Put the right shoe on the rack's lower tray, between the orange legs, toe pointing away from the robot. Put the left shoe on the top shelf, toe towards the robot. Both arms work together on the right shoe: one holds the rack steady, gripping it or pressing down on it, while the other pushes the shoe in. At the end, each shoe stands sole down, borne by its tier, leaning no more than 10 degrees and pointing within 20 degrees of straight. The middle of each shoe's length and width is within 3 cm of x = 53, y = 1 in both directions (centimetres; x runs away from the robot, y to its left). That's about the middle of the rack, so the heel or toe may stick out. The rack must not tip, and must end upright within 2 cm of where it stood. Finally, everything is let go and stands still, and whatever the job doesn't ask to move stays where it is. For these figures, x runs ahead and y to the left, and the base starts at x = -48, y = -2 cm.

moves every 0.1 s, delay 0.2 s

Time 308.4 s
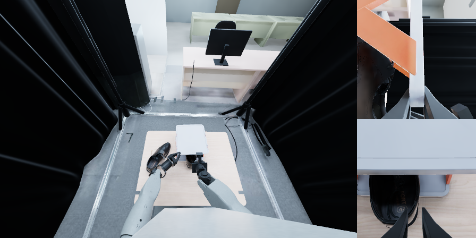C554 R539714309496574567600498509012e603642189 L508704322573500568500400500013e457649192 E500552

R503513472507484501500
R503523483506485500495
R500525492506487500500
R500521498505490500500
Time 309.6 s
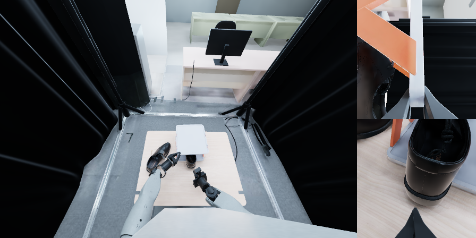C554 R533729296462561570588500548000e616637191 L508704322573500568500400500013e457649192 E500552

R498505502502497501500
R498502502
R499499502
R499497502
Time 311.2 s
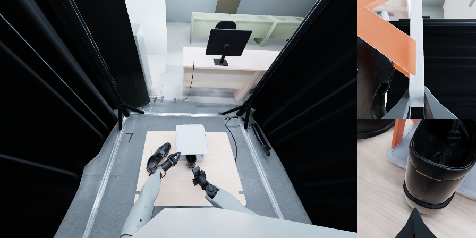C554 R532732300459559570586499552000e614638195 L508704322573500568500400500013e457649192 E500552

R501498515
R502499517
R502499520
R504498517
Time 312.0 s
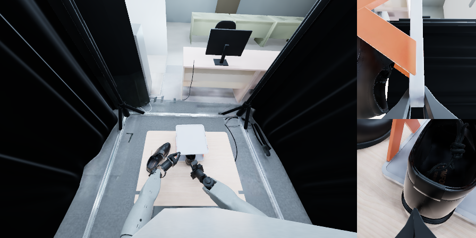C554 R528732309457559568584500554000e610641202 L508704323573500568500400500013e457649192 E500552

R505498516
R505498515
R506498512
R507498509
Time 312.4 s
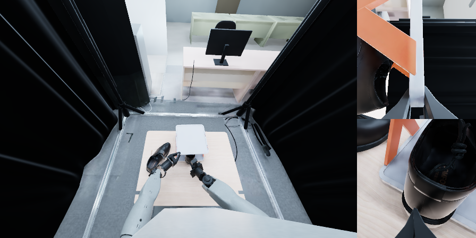C554 R528732312457559568584500554000e609642204 L508704323573500568500400500013e457649192 E500552

R507498507
R507497507
R506498506
R504498504
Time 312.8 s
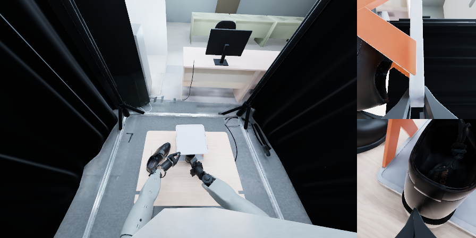C554 R528732313457559569585500553000e609642204 L508704323573500568500400500013e457649192 E500552

R502498502
hold
hold
hold
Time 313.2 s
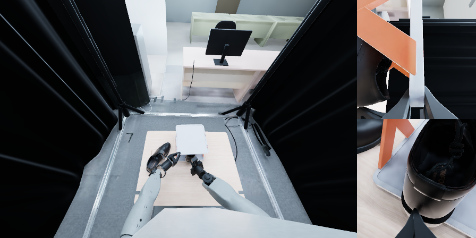C554 R529732315458559569585499552000e609642205 L508704323573500568500400500013e457649192 E500552

L500499500500500500522
L500499500500500500522
L500498500499500499518
L500495501
L501496501
L501497501
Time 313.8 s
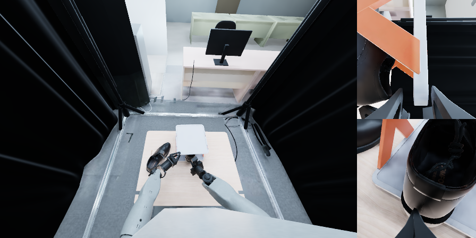C554 R529732315458559569585499552000e609642205 L508705322573501568502400500033e456649192 E500552

L500497500
R504497490 L490497491
R508494482 L480498482
R512491472500499500514 L471498477501503505500
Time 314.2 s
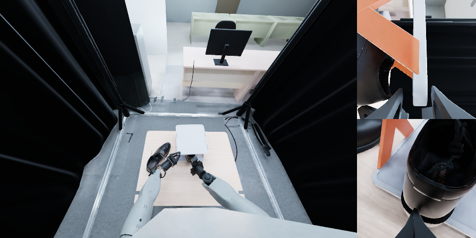C554 R529731315459559569586499551000e610641203 L508704322573500568500400500033e455649191 E500552

R515495460499498500506 L468502475501506512500
R510499466 L476501483500505510500
R514497470498499501506 L482496492501506510500
R521491474499500501510 L488496493501508512500
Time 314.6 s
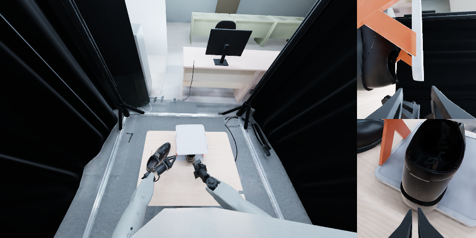C554 R535727308459558571586498551005e616638199 L498704314576506564509400499033e448648186 E500552

R516490479500499501506 L492493496502507510500
R522494479500499500519 L488495497502506511500
R527493479500500501519 L487496496501508513500e468492503
R520493481500500502510 L489495497501507510500e469492505
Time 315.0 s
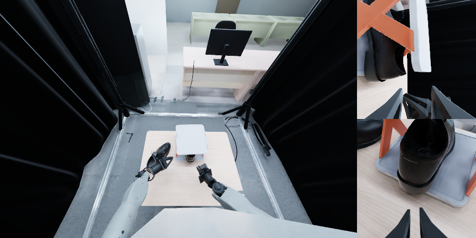C554 R544724301460557572587498550019e624632193 L493703312580518557525403496033e437645184 E500552

R523493483500500501521 L487495499502507511500
R526491484501500502520 L486496500502508514500
R520492486501499501511 L491494500502507510500
R522494484500499501522 L491493501502507510500
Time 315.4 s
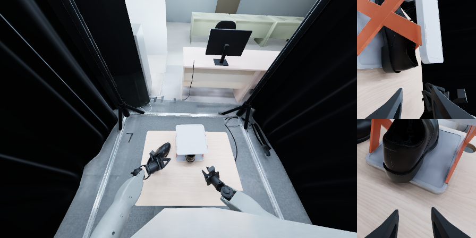C554 R555719299461553575588498547047e631626190 L489704310581532548540409492033e427643185 E500552

R527491486500500502521 L489497499502508513500e469489511
R520492487500500501511 L491497499502507510500e470489511
R522493486500499501522 L486495502502507511500
R525490486501500502522 L484497504502507514500
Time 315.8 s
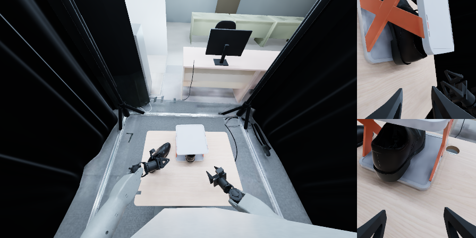C554 R566715297462552577589497546068e638619187 L487703307581543539551415486033e419641188 E500552

R520493486500499501511 L492495501502506510500
R508500486 L493496500502507511500e472487515
R499502491 L488500498502509515500e466483520
R495502493 L483499500503512518500
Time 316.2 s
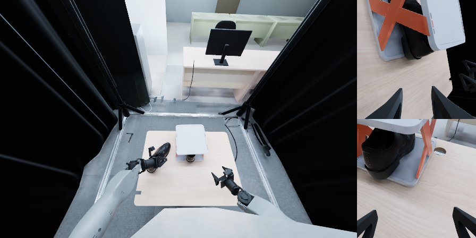C554 R575712295463550578589497545088e643614186 L483703308576555534563425480033e409637192 E500552

R493502493 L477497507504511518500
R494502492 L484498505503510517500
R495501492 L489501500502510516500e474483524
R497501495 L491502499502511516500e474482527
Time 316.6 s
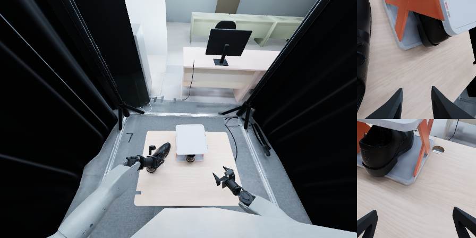C554 R575712295462550578589497545088e644613187 L475704308565572525576443467033e399632199 E500552

R497500496 L483501502503511517500
R498500497 L477499511505510518500
R499499498 L486500506504510516500e484485526
L490503500502511516500e484485527
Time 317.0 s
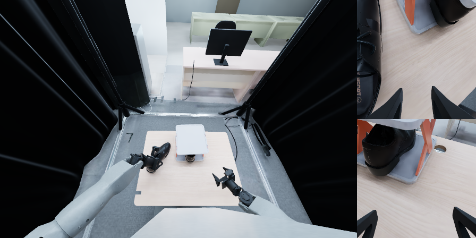C554 R575712294462550577589498546088e644613186 L471707306549585518581463455033e392627208 E500552

L488501502502511516500
L484499510504509516500
L489499507503507513500e490487524
L494500502502506510500e486482529
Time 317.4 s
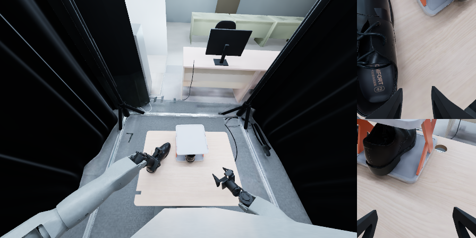C554 R574712294461550577589498546088e644613186 L467710305531594513579482442033e387623217 E500552

L491498504502506509500
L486495512503506510500
L488495513503505509500e489478534
L492496508502505508500e491480531
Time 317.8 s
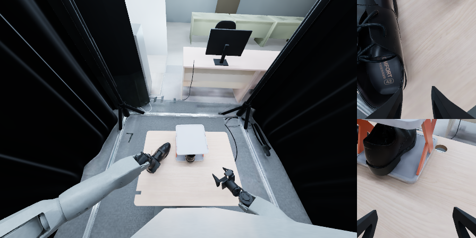C554 R574712294461550577589498546088e644613186 L465713303519598512576493435033e383619226 E500552

L494496508502503505500e495487519
L496493511503501502500
L498494510
L499498502
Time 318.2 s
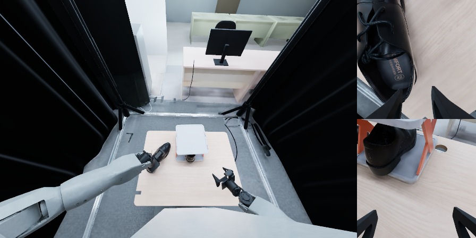C554 R574712294461550577589498546088e644613186 L463712304512598512573499432033e381614233 E500552

hold
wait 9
L501513500
L502527501
L501522500
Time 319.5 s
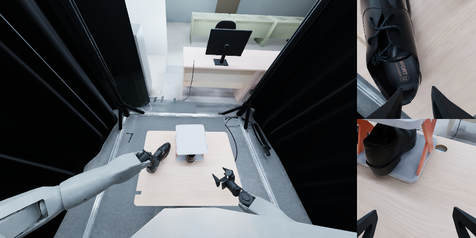C554 R574712294461550577589498546088e644613186 L463713305512598514573500431033e381614234 E500552

L505517501e506501514
L506516504500499499500e506499516
L500516510
L500506512
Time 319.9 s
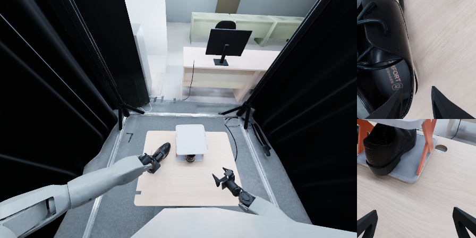C554 R574712294461550577589498546088e644613186 L464722302513598512572499431033e383616235 E500552

L502506504
L501509501e503497512
L502510501e503496514
L501504507
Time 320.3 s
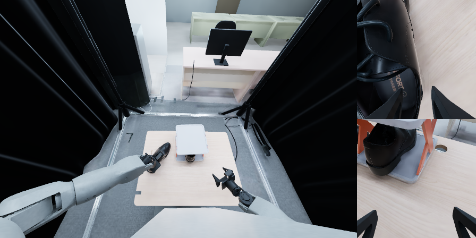C554 R574712294461550577589498546088e644613186 L463728303512598513573500432033e385617239 E500552

L501500512
L501503506
L501506502e503497510
L502507500e503496512
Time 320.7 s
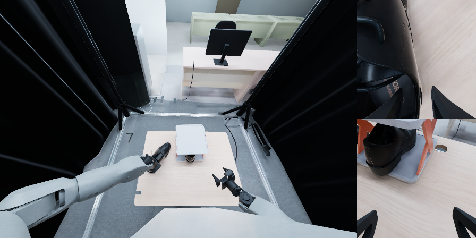C554 R574712294461550577589498546088e644613186 L463730305512598513573500432033e386616242 E500552

L501502505
L500498509501499500467
L500498504500499500467
L500499502500500500482
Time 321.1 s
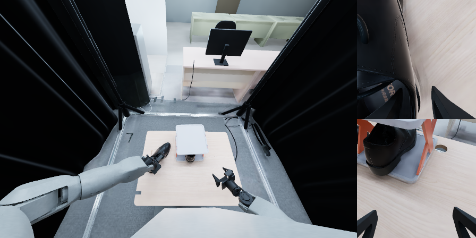C554 R574712294461550577589498546088e644613186 L464733304512598512573500431025e386616244 E500552

L500499502500500500494
L500498503500500500494
L500498503500500501494
L501499502
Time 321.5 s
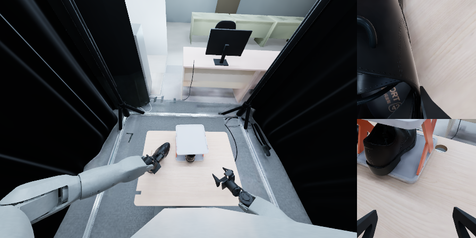C554 R574712294461550577589498546088e644613186 L464733304513598512573499432006e386616244 E500552

L501499502
L501498502
hold
L500498501
hold
L500486501
L500473501
L501455505501500499495
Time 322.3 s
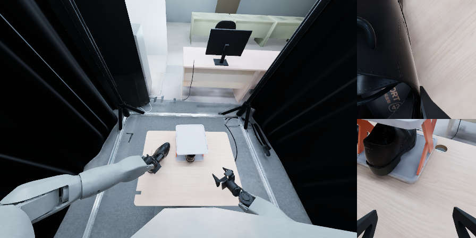C554 R574712294461550577589498546088e644613186 L464732304511599511573499432006e386615244 E500552

L498444510
L495439518e478469507
L495438523e481467513
L497437529
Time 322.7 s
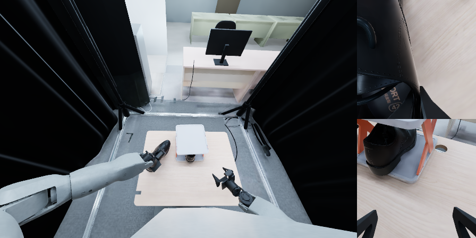C554 R574712294461550577589498546088e644613186 L464715305511599511573499432006e381609245 E500552

L498436534504501499495
L501440534503504499495
L504444531501508500495e492447543
L510449533500515500495e498441554
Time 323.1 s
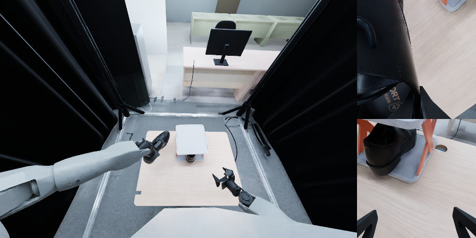C554 R574712294461550577589498546088e644613186 L463693317512598513573500432006e376599250 E500552

L516445539500522500495e504436561
L521445547502528499495e509441561
L524448551503533500495e514445562
L525457548503537500495e519451560
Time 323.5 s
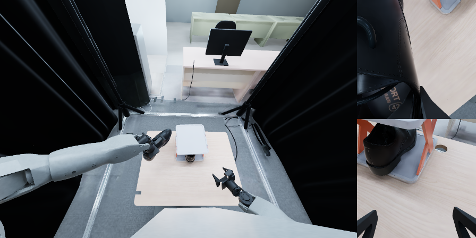C554 R574712294461550577589498546088e644613186 L465688319514599509566498425006e376591259 E500552

L525465544502540501495e522457557
L526471541502541501495e525463554
L526475539502540502495e527469549
L525479536502538502495e528476544
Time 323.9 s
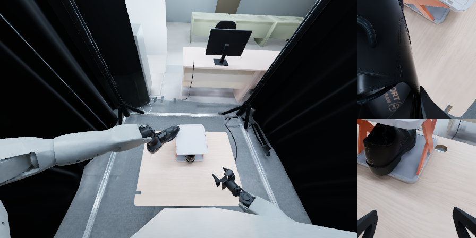C554 R574712294461550577589498546088e644613186 L470683326517598507546498411006e379584269 E500552

L524484530502534502495e527483536
L523489524502528501495e524491528
L521493518501522499495
L518496512500519499495
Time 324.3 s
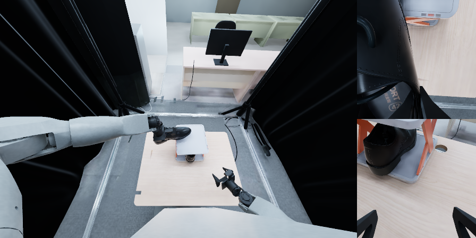C554 R574712294461550577589498546088e644613186 L479678338516599500498501400006e388578283 E500552

L516495512500519500495e517504512
L517493516501520500495e517510509
L518496515501519499495
L517501506498519500495
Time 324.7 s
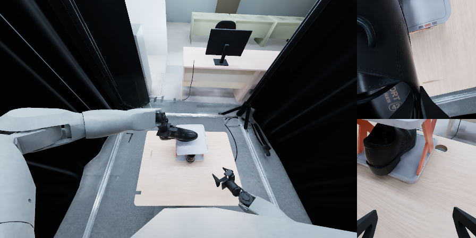C554 R574712294461550577589498546088e644613186 L485676345516599497470502405006e396578290 E500552

L518498508498520500495e519511508
L519494513500520499495e519516505
L520496514501519498495
L515502506498519500495
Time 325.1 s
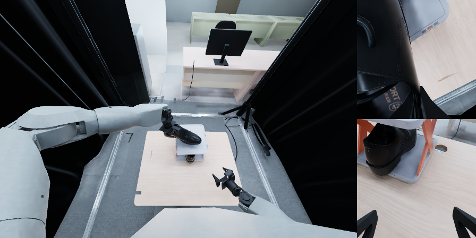C554 R574712294461550577589498546088e644613186 L492676350515599493444502417005e404581294 E500552

L515501507498520501495e522515505
L519495513500520499495e523519503
L522497513500519498495
L517503505498519500495
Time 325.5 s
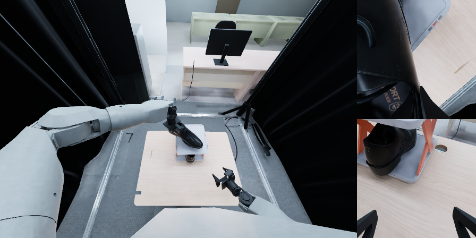C554 R574712294461550577589498546088e644613186 L497676356511599489422502437005e412585297 E500552

L516501508499519501495e525514503
L518495513500519500495e526517502
L521497511499519498495
L518503506498520500495
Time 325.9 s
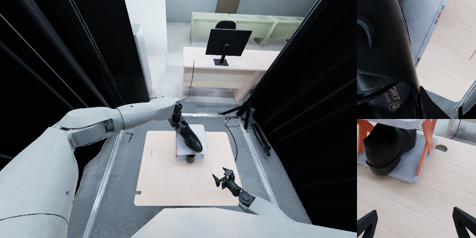C554 R574712294461550577589498546088e644613186 L503676361506599486408500461005e422590300 E500552

L517501508499520500495
L519496513500519499495e528507504
L520493516501518499495e528506503
L519500512500518499495
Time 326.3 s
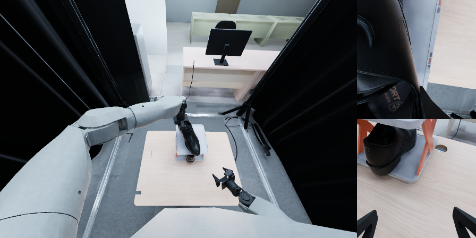C554 R574712294461550577589498546088e644613186 L508679363501598483401499487005e431592302 E500552

L517508506498520500495
L511504503499512500495
L510502503500504499495
L505506502
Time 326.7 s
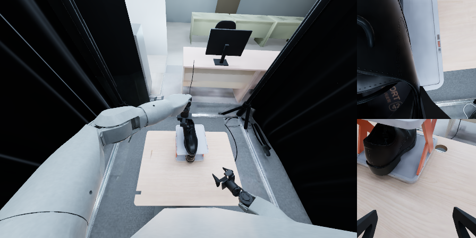C554 R574712294461550577589498546088e644613186 L514681368496598483401498515005e443594304 E500552

L499509502
L499510499499501500495
L501507496
L502504498
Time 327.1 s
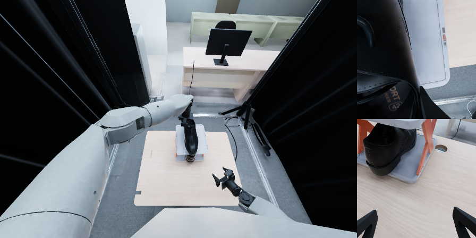C554 R574712294461550577589498546088e644613186 L514683370497599484401499515005e446594304 E500552

L504502500
L502504500
L500503501
hold
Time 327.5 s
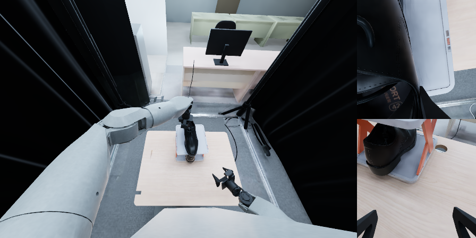C554 R574712294461550577589498546088e644613186 L515688369497598483401500516005e447595304 E500552

L501496501
L501496501
L501496501
L501496500
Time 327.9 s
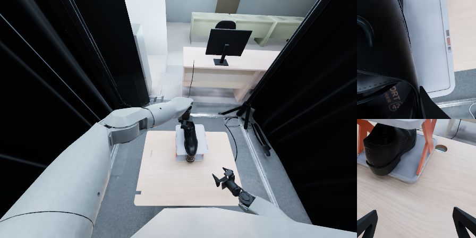C554 R574712294461550577589498546088e644613186 L515688369497598483401500516005e448594304 E500552

L501496500
L500497500
L499498500
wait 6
L500499500500500501522
L500499500500500501522
